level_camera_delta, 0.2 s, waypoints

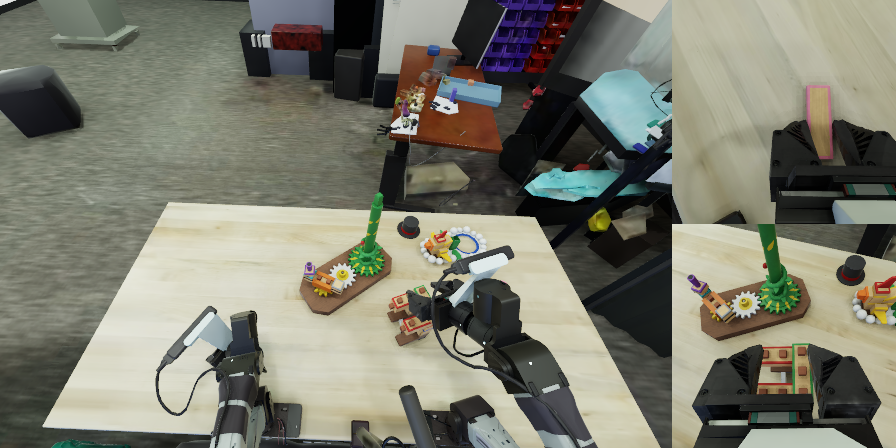R 230 640 316, -34 56 76, 93 7 36, 58. L -306 842 240, -61 70 36, 51 0 86, 31. Camera 865, 2 78 63, 100 -2 0

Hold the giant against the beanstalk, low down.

R530530440506499497501 L500502499500499499469
